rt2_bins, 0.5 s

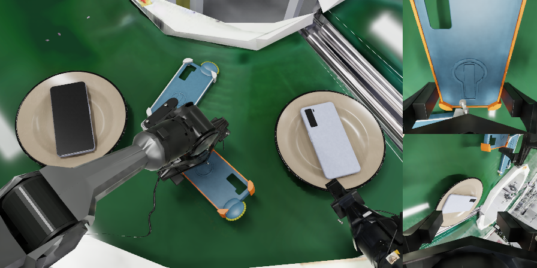R 228 -220 185, 69 30 -66, 34 67 66, 83. L 329 43 45, 18 -1 -98, -76 63 -15, 79. Camera 11 8 871, 41 3 -91, 14 -99 3

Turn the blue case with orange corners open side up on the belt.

0 151 170 134 183 179 127 2 128 134 150 58 140 144 50
